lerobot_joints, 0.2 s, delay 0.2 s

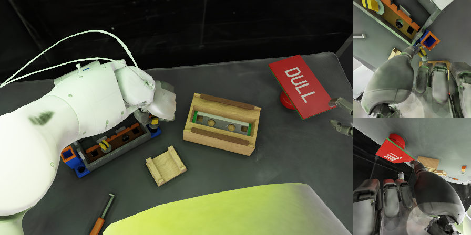R joints -23 -73 90 89 -123 -41 17, 428 -414 137, 64 22 -74, -73 -14 -67, 37, tips -49 -71 200, -47 -117 199, -25 -78 96, -5 -80 91, 14 -87 81. L joints 106 -7 -56 62 -107 -16 32, 516 49 76, 21 22 -95, 22 -96 -17, 16, tips -44 82 193, -43 107 194, -26 76 99, -5 79 94, 13 84 83. Camera 167 43 784, 44 -7 -90, -16 -99 0
{"right_j1.pos": -23.0, "right_j2.pos": -72.8, "right_j3.pos": 90.2, "right_j4.pos": 89.4, "right_j5.pos": -123.4, "right_j6.pos": -41.1, "right_j7.pos": 16.7, "right_grip.pos": 39, "right_thumb_x.pos": -49.4, "right_thumb_y.pos": -71.0, "right_thumb_z.pos": 199.8, "right_index_x.pos": -46.6, "right_index_y.pos": -116.9, "right_index_z.pos": 199.5, "right_middle_x.pos": -24.8, "right_middle_y.pos": -77.7, "right_middle_z.pos": 96.2, "right_ring_x.pos": -4.6, "right_ring_y.pos": -80.4, "right_ring_z.pos": 90.6, "right_little_x.pos": 13.6, "right_little_y.pos": -87.0, "right_little_z.pos": 81.5, "left_j1.pos": 105.6, "left_j2.pos": -7.5, "left_j3.pos": -55.9, "left_j4.pos": 61.5, "left_j5.pos": -106.5, "left_j6.pos": -16.0, "left_j7.pos": 32.1, "left_grip.pos": 17, "left_thumb_x.pos": -43.6, "left_thumb_y.pos": 81.8, "left_thumb_z.pos": 193.3, "left_index_x.pos": -43.5, "left_index_y.pos": 106.6, "left_index_z.pos": 193.5, "left_middle_x.pos": -26.3, "left_middle_y.pos": 76.5, "left_middle_z.pos": 98.7, "left_ring_x.pos": -5.3, "left_ring_y.pos": 79.0, "left_ring_z.pos": 93.8, "left_little_x.pos": 13.4, "left_little_y.pos": 84.4, "left_little_z.pos": 83.3}

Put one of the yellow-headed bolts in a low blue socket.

{"right_j1.pos": -23.0, "right_j2.pos": -72.8, "right_j3.pos": 90.2, "right_j4.pos": 89.4, "right_j5.pos": -123.4, "right_j6.pos": -41.1, "right_j7.pos": 16.7, "right_grip.pos": 40, "right_thumb_x.pos": -49.1, "right_thumb_y.pos": -71.8, "right_thumb_z.pos": 199.6, "right_index_x.pos": -46.4, "right_index_y.pos": -116.3, "right_index_z.pos": 199.3, "right_middle_x.pos": -24.8, "right_middle_y.pos": -77.7, "right_middle_z.pos": 96.2, "right_ring_x.pos": -4.7, "right_ring_y.pos": -80.5, "right_ring_z.pos": 90.6, "right_little_x.pos": 13.6, "right_little_y.pos": -87.0, "right_little_z.pos": 81.5, "left_j1.pos": 104.6, "left_j2.pos": -8.7, "left_j3.pos": -56.9, "left_j4.pos": 63.8, "left_j5.pos": -108.8, "left_j6.pos": -18.7, "left_j7.pos": 27.5, "left_grip.pos": 0, "left_thumb_x.pos": -43.6, "left_thumb_y.pos": 81.7, "left_thumb_z.pos": 193.4, "left_index_x.pos": -43.5, "left_index_y.pos": 106.5, "left_index_z.pos": 193.5, "left_middle_x.pos": -26.3, "left_middle_y.pos": 76.5, "left_middle_z.pos": 98.7, "left_ring_x.pos": -5.2, "left_ring_y.pos": 79.0, "left_ring_z.pos": 93.8, "left_little_x.pos": 13.4, "left_little_y.pos": 84.4, "left_little_z.pos": 83.3}
